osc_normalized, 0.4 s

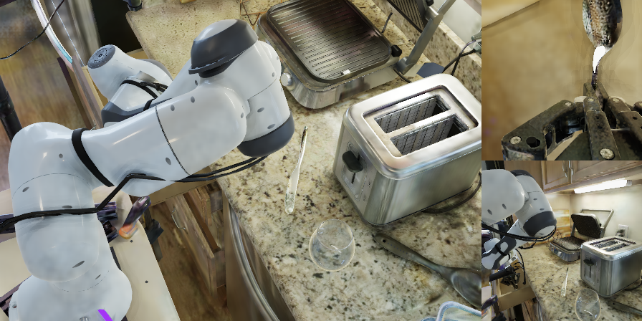R 255 378 -137, 25 -9 -96, -90 34 -27, 6. Camera 47 -547 1052, 25 55 -80, 91 -42 0

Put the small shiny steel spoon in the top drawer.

[-0.004, -0.001, -0.003, -0.004, 0.003, -0.002, 0.99]
